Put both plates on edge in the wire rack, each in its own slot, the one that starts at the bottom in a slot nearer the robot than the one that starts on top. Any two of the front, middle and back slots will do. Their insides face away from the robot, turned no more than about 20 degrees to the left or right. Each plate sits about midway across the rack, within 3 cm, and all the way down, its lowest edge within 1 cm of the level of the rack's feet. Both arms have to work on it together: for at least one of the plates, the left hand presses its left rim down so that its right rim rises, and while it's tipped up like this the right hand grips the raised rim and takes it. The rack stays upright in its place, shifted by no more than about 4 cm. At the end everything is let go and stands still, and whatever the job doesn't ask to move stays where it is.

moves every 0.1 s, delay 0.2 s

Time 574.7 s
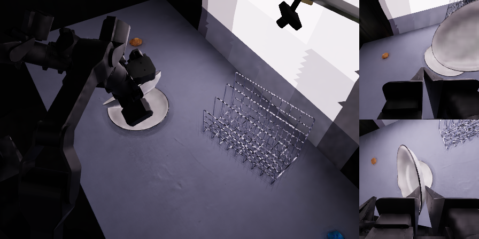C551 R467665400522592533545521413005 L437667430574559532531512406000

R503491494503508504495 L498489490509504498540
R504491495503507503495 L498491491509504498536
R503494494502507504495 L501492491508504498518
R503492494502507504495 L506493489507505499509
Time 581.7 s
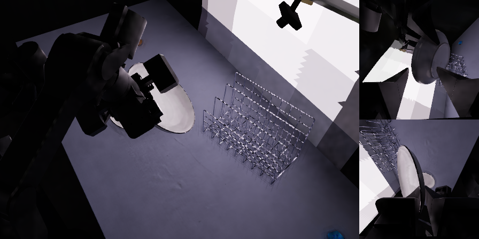C551 R477631366509589545414529458005 L468629376597478487517593467060

L504499499
L504500499
L504499499
L504498500
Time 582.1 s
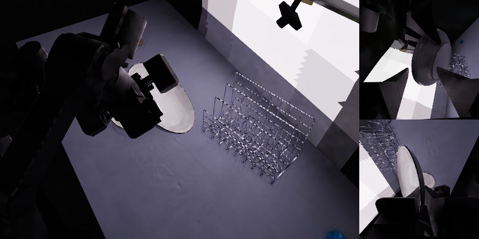C551 R477631366509589545414529458005 L470629376597478487517593468060

L504498499
L504499499
L503500500500500500492
L501500500500500500492
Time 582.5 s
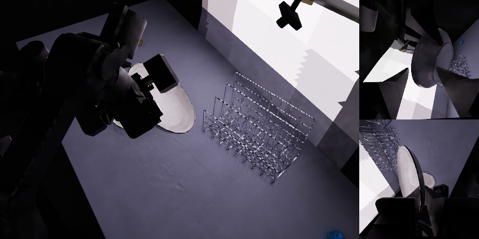C551 R477631366509589545414530458005 L472628376597478487517593468060

hold
hold
hold
hold
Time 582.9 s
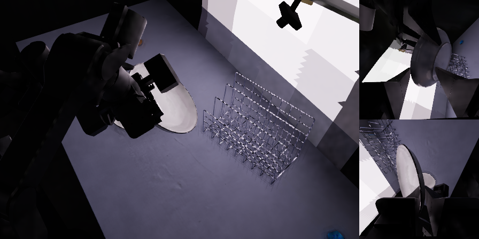C551 R477631366510589545414530458005 L472629375597478487517593468053

L500499500500500500491
L500500500500500500491
L500499500500500499491
L500500500500500500494
L500500500500500500494
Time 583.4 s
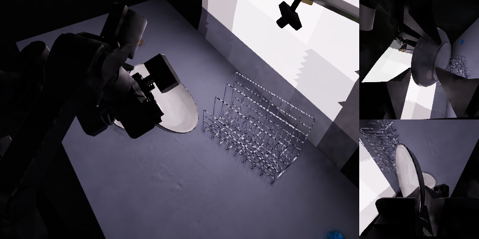C551 R478631366510589545414530459005 L472629376597478487517593468050

L500499500500500500494
L500499500500500500486
hold
L500499500500500499488
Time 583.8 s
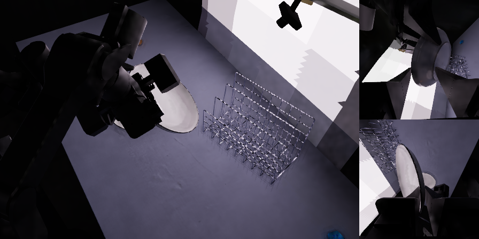C551 R478631366510589545414531459005 L472629376597478487517593468050

L499499499500500499490
L500499499500500500490
L500499499500500500490
hold
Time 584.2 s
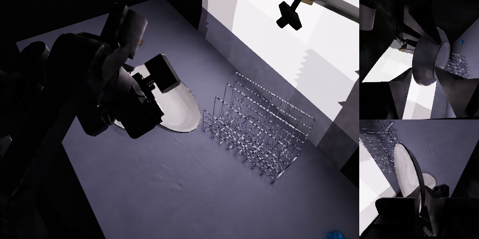C551 R478631366510589545414531459006 L472629376597478487517593468046

hold
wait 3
R500500500500499501529
R500500500500499501529
R498500500500499501525
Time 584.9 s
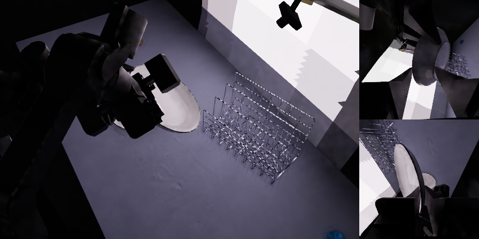C551 R478631366510589545414531459008 L472629376597478488517593468046

hold
R502501499
R502501499
R502500499
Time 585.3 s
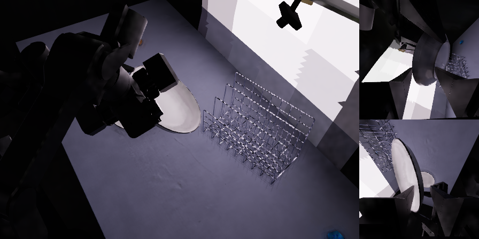C551 R476631366507589546414529457034 L472629375597478487517593468046

R502500499
R502495497
R501490494
R499484491500501498500
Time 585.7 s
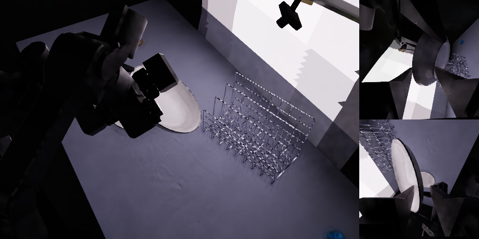C551 R476630366507589546414529457034 L472629375597478487517593468046

R498483489
R498482487503501498500
R498481486507501497500
R499485487508501496500
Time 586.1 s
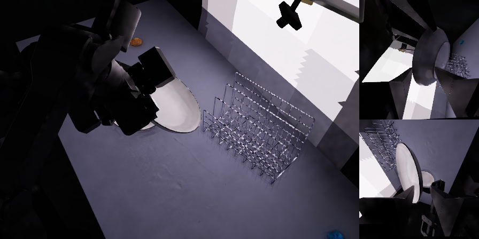C551 R475624363509588546415531458034 L472629375597478487517593468046

R499488489507501496500
R500494493504501498500
R501498497
R502500499
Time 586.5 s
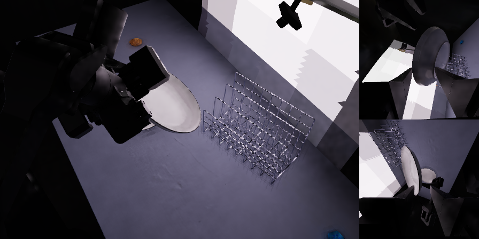C551 R474618358513583555416538462034 L472629375597478487517593468046

R502500499
R502501499
hold
hold
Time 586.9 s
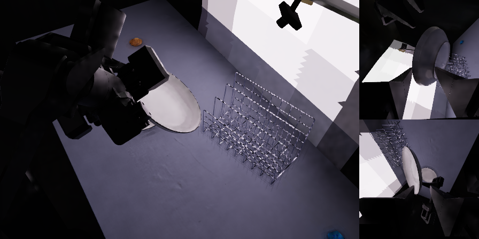C551 R474618358513582556416539462034 L472629375597478487517593468046

hold
R502499500
hold
hold
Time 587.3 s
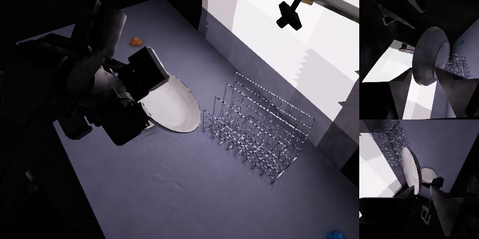C551 R474618358513582555416539462034 L472629375597478487517593468046

hold
hold
L503499501499500501490
L511499503496500502490
L521498508493498504490
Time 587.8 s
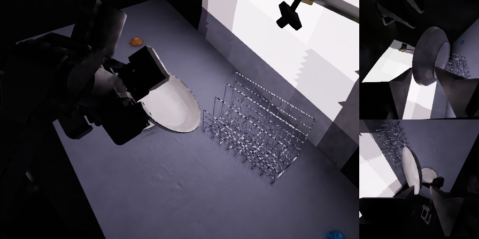C551 R475618358513582555416539463034 L472628375597478487517593468046

L532498511489496506490
L540498513486495508490
L546501513484494509490
L549502514483494509490
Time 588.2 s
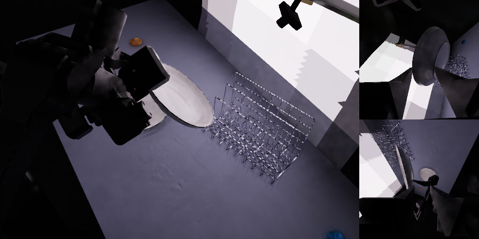C551 R475618358513582555416539463034 L480628377598482491513591461046

L550506514482493509490
L548508513483492509490
L546512512483491509490
L540511509485491507490
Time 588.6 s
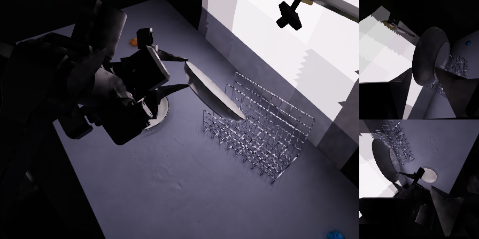C551 R475618358513582555416539463034 L501629383600496505506579440046

L535513507487492506490
L528511505490493505490
L520508504493495503490
L512505503495497502490
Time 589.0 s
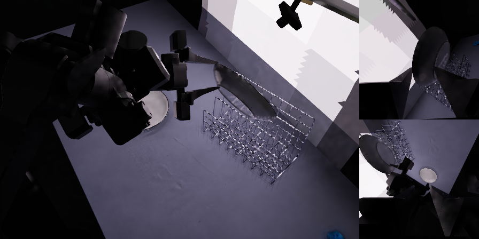C551 R475618358513582555416539463034 L517633385598508516506568427046

L505502502
hold
hold
hold
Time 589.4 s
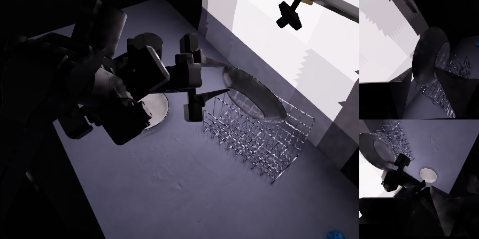C551 R475618358513582555416539463034 L521635386597512519507563423046

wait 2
L505502503499500503490
L510504506497500506490
L508503506497500505490
L508503507496500506490
L510504508495500507490
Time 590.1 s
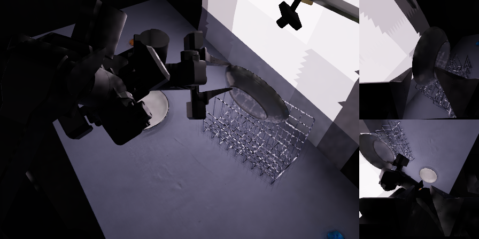C551 R475618358513582555416539463034 L523636388597517520505562422046

L509503507495500507490
L508505507496500507490
L509505508495500508490
L508505507496500507490
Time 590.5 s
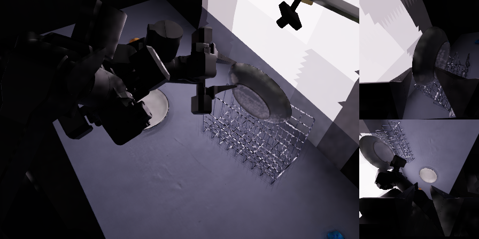C551 R475618358513582555416539463034 L527637391594527519500557418046

L508506507496500507490
L509507507496500508490
L507505505497500507490
L505508504498499507490
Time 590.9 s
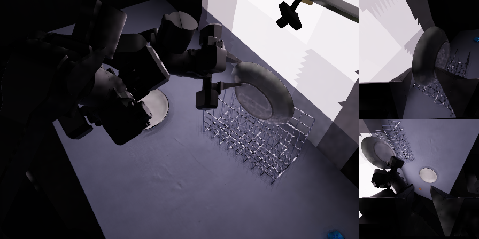C551 R475618358513582555416539463034 L530639394591538517494552415046

L505512504499499507492
L505513505499499507506
L504519501500500507500
L503518500501500506500
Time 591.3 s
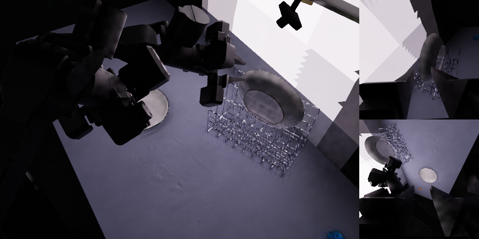C551 R475618358513582555416539463034 L533640395588545517491549414036

L503516500501500505500
L501516500501500504500
L501515499501500503500
L501515500501500503500
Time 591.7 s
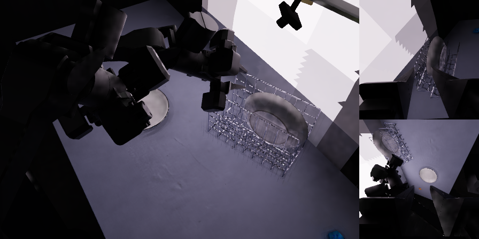C551 R475618358513582555416539463034 L534646395584551517487549414035

L501512500501500503500
L501512499501500503500
L500511499
L500511499500500503500
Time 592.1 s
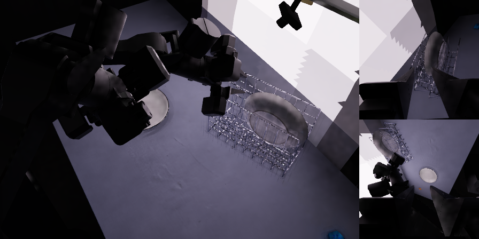C551 R475618358513582555416539463034 L534650395583553517486550414035

L500510499
L501509500501500502500
L500509500
L500509500500500502500
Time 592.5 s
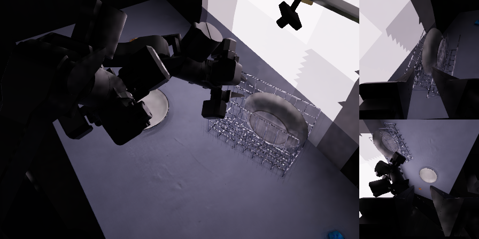C551 R475618358513582555416539463034 L535652395582555518485550415035

L500508499
L500507499501500502500
L500508499
L500509499501501502500
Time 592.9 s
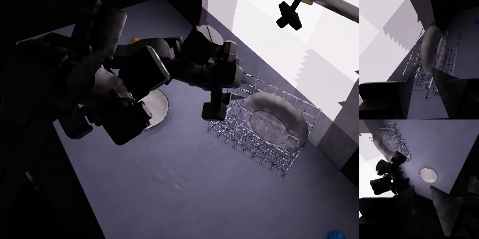C551 R475618358513582555416539463034 L535654395581556518484550415035

L500510499500501503500
L500508500
L500508500
L500508500501500502500
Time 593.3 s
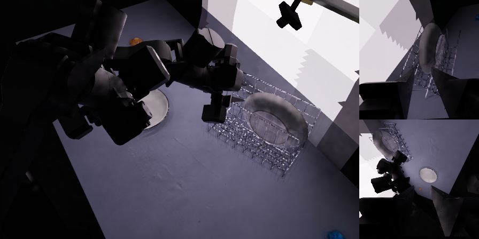C551 R475618358513582555416539463034 L535656395580557518483551416035

L500508500
L500505499
L499505500
L499503499
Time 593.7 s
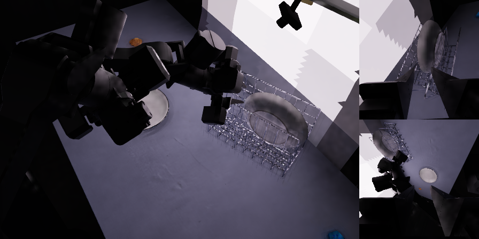C551 R475618358513582555416539463034 L535658395580558518482551416035

L500504500
L500503500
L500503500
L499504500
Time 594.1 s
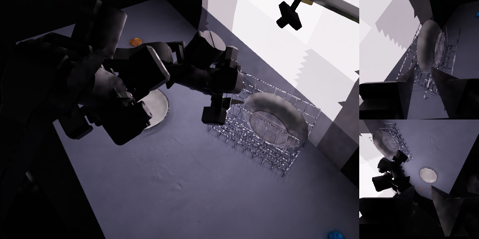C551 R475618358513582555416539463034 L535658394580558518482551416035

L499504500
L499504500
L500503500
L500502500
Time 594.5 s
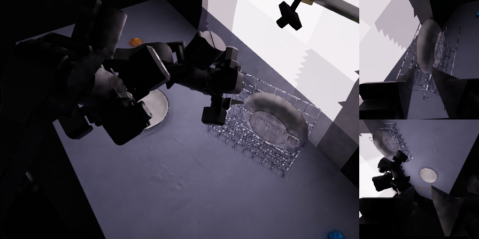C551 R475618358513582555416539463034 L535658394579558518482551416035

L500501500
L499503499
L499504499
hold
